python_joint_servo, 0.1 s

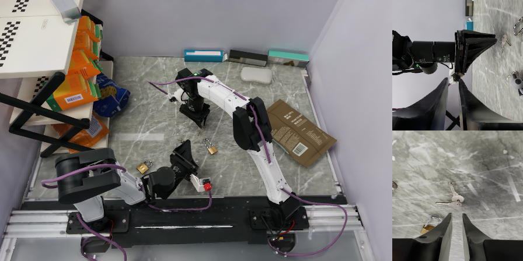R joints 36 139 123 -72 -1 -21, 374 -47 41, 2 5 -100, 84 -54 -1, 16. L joints -73 96 19 71 -33 86, 220 3 138, 77 -64 -7, -7 3 -100, 15. Camera -202 26 943, 51 -5 -86, -3 -100 4
right.servo_j([0.628, 2.430, 2.152, -1.255, -0.026, -0.368])
right.gripper.move(0.016)
left.servo_j([-1.272, 1.674, 0.331, 1.239, -0.571, 1.508])
left.gripper.move(0.015)

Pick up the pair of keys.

right.servo_j([0.627, 2.435, 2.110, -1.197, -0.027, -0.343])
left.gripper.move(0.014)
